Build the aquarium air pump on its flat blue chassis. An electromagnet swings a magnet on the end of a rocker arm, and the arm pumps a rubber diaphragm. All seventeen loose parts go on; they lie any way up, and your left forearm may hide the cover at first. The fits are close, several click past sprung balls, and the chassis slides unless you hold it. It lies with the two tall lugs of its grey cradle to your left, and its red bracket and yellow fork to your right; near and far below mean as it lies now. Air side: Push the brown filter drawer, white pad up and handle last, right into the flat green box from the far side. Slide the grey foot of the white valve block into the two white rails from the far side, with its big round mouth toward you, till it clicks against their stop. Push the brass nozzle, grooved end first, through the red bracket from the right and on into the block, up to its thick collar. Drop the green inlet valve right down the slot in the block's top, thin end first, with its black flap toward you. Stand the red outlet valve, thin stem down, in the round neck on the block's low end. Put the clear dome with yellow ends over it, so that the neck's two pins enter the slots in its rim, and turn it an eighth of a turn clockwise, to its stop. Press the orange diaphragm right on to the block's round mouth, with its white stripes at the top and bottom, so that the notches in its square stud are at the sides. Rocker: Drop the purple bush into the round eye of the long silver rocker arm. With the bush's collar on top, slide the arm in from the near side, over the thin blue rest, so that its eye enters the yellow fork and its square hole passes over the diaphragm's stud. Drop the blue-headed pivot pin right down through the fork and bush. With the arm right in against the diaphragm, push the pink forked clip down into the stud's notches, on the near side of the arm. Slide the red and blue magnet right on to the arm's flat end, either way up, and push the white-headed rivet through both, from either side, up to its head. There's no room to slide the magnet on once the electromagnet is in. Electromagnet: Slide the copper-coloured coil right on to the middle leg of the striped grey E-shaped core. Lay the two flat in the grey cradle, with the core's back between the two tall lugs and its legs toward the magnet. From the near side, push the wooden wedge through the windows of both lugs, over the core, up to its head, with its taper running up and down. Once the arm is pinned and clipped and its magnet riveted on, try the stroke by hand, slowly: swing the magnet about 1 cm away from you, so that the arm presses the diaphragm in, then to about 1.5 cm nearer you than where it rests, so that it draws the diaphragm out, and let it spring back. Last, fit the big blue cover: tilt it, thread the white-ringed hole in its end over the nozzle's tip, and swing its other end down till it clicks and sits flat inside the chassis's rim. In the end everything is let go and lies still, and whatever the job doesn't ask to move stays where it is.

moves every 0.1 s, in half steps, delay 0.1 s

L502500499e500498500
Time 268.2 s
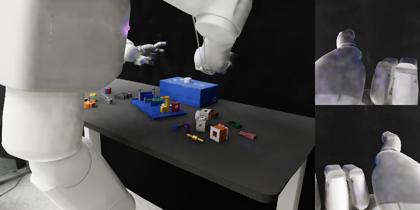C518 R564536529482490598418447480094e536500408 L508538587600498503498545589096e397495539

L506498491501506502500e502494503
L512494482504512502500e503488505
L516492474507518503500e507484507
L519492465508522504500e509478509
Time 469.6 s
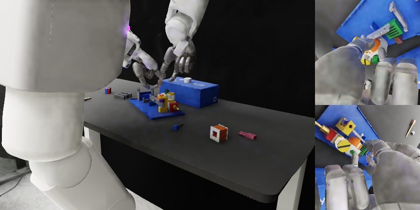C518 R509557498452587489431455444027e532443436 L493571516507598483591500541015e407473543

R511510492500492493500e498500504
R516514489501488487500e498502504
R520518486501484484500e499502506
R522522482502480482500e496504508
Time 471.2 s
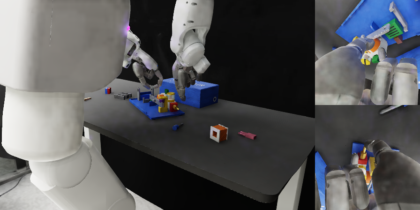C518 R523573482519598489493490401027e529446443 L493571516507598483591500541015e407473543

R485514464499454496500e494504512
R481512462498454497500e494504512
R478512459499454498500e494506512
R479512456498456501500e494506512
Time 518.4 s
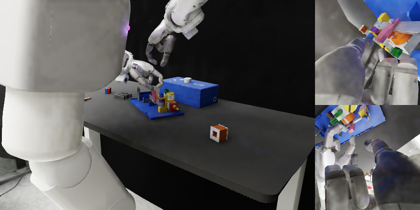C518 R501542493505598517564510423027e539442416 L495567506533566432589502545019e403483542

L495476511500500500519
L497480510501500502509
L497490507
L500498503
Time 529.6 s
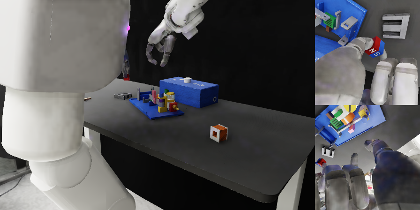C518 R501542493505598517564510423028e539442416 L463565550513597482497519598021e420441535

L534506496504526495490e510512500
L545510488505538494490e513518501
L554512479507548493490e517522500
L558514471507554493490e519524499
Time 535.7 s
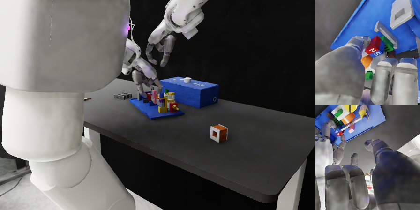C518 R501542493505598517564510423028e539442416 L491580521502599486594503534032e430462534

L500482503
L500474503
L500472503
L501476504
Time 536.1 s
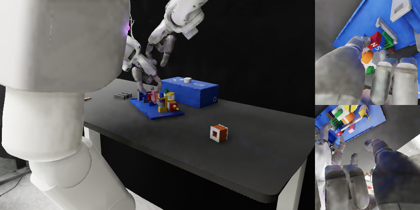C518 R501542493505598517564510423028e539442416 L491576521502599486594503534032e429458534

L501474504
L500472503
L501472504
L500486503
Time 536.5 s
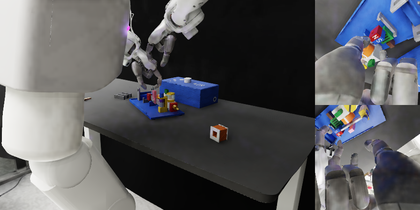C518 R501542493505598517564510423028e539442416 L491571522502599486594503534032e428454534

hold
hold
hold
L495498513503500500500e494496502
L479492544507498500500e478490511
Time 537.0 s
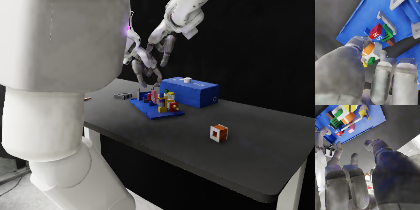C518 R501542493505598517564510423028e539442416 L490569522502599486594502534032e426452535

L455486583512496499500e455482519
L431480614514494500500e432476526
L407474629516492501500e414472527
L381472633517490503500e395474525
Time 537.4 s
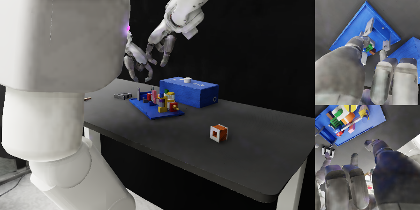C518 R501542493505598517564510423028e539442416 L478566542502600496593500537032e415448539

L359476623514488502500e379478519
L346482604511488502500e369486509
L338492575508490504500e364496498
L341506541502490503500e364510488
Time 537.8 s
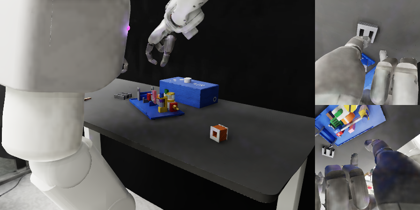C518 R501542493505598517564510423028e539442416 L446562567499600506590498543032e389445542

L354522507497490500500e370522479
L373534479493494497500e382534471
L398540456492496496500e394542464
L426544440491498494500e410548463
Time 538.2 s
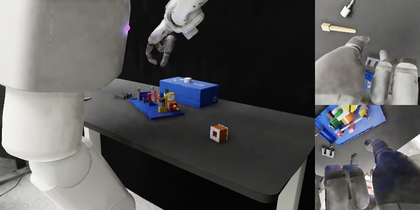C518 R501542493505598517564510423028e539442416 L415568566498600504588500547032e362450537

L452542436488500494500e429548465
L470536440490500492500e447544469
L484528453494500495500e464534476
L496514473e481520487
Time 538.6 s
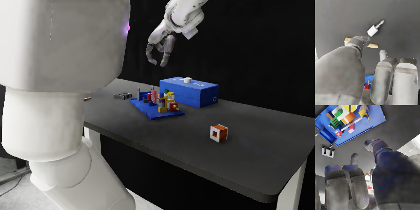C518 R501542493505598517564510423028e539442416 L405577553502600496588500547032e348459530

L499506491e494508495
hold
hold
hold
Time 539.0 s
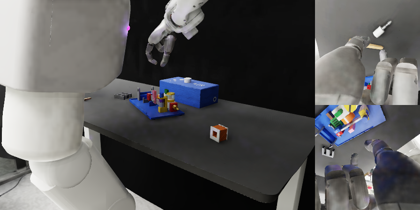C518 R501542493505598517564510423028e539442416 L404578551503600495588499547032e345462528

hold
L500512500497502500500
L500524500
L498530494
L501522494
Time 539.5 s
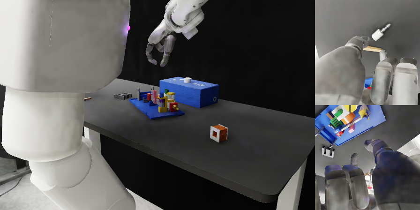C518 R501542493505598517564510423028e539442416 L404582551503600495589500546032e341469524

L503520498
L502524499
L503516498
L503514500
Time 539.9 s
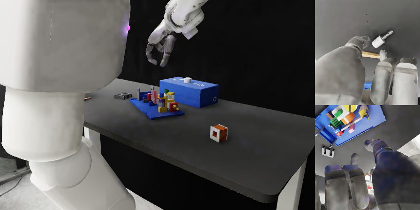C518 R501542493505598517564510423028e539442416 L404586550503600494589500546032e336480517

L500518500
L502512499500500500491
L502508499500500500491
L502506499500500500494
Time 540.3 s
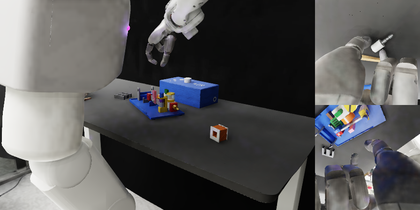C518 R501542493505598517564510423028e539442416 L404589550503600495589500546026e336484515

hold
hold
L500502500
L500502500500500500480
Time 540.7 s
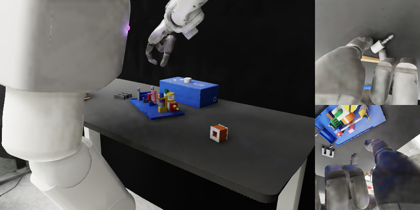C518 R501542493505598517564510423028e539442416 L405590550503600495589500546022e336485515

L500500500500500500480
L500500500500500500491
L500500500500500500491
L500500500500500500491
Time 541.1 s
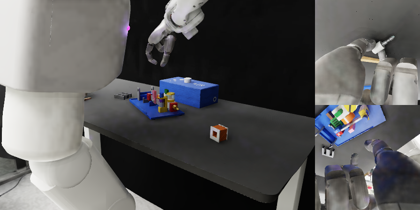C518 R501542493505598517564510423028e539442416 L405590550503600495589500546011e336485515

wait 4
L500490500
L500478500
L498474501
L497474500
L499474498
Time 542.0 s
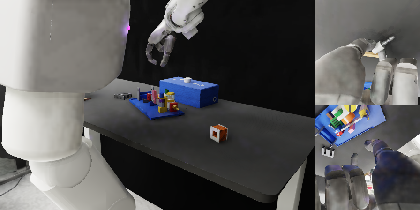C518 R501542493505598517564510423028e539442416 L405585550503600495588500547011e337478518

L499484498
L497484500
L498476501
L497488500
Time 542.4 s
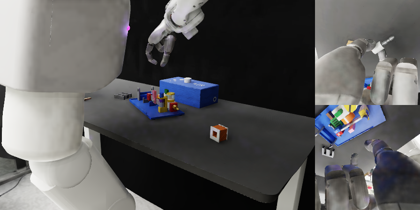C518 R501542493505598517564510423028e539442416 L405581550504600494588500547011e341468525

hold
Le506494505
Le506494505
hold
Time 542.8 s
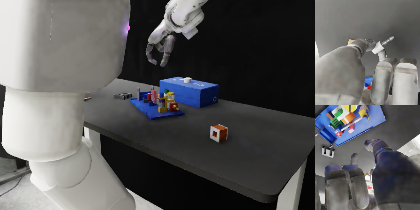C518 R501542493505598517564510423028e539443416 L405580550503600495589500546011e346463529

hold
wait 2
R493502500500504507500e504510495
R474510498504516527500e515534482
R458518495509532547500e523564467
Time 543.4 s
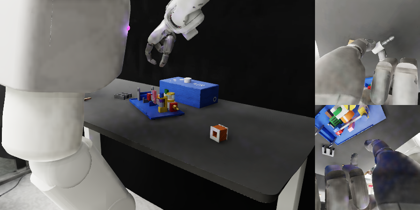C518 R499542493500598518560514421028e540445414 L405580550503600495589500546011e346463529

R457520491510546559500e525584448
R474522487507558566500e518594431
R499526481506568567500e508592421
R524530471500572559500e497578416
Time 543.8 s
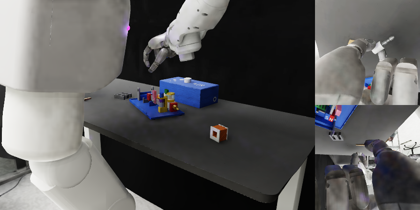C518 R492546491465588532514538409028e544462403 L405580550503600495589500546011e346463529

R538534461496566547500e488558420
R540532460495554535500e487538436
R526522472497534520500e491520462
R509510489499512506500e495506486
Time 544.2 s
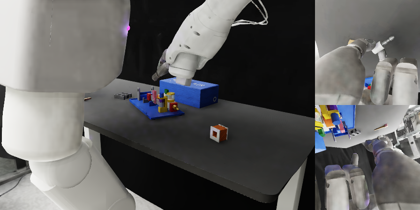C518 R499553484457576548461533414028e543474388 L405580550503600495589500546011e346463529

R502502499
hold
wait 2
L501496502501502502491e505494504
L509490509505510507491e520482515
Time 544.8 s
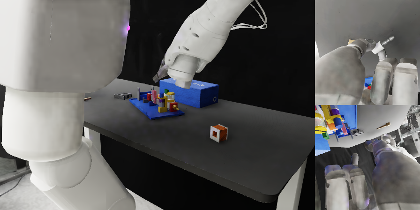C518 R500554483457576549458532415028e542475387 L405580550503600495589500546011e347462530

L521484517511518512491e541470527
L535482515515528518491e561462535
L552480508516536523491e580458541
L565484496516540523491e598460539
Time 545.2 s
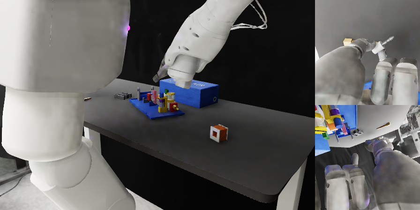C518 R500554483457576549458532415028e542475387 L411576553492600504595506531011e358456536

L577490478517544520491e610466535
L585498457514548517491e617476528
L585504440512548514491e616486519
L575508430510544510491e607496510
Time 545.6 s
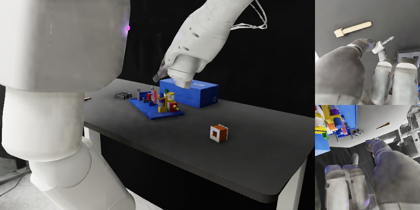C518 R500554483457576549458532415028e542475387 L429574547483596521598517499011e380449542

L563510429507538507491e593502503
L546510441506528505491e570504499
L525508463502516503491e542504497
L507504485501506502491e514502500
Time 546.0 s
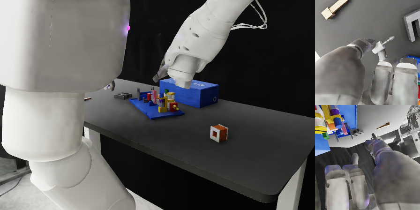C518 R500554483457576549458532415028e542475387 L441576534485594529595523477011e398449543

hold
hold
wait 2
L508500501500506500491e509500499
L530502501501520502491e537498494
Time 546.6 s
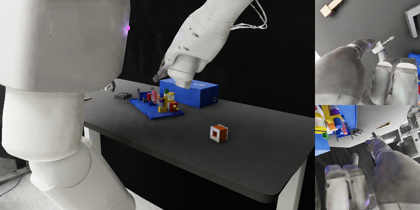C518 R500554483457576549458532415028e542475387 L442576533485594530594523474011e401449543

L555504495503538505491e570500485
L579506484503552508491e593502476
L596506469503562508491e607506464
L600508451503566508491e610510452
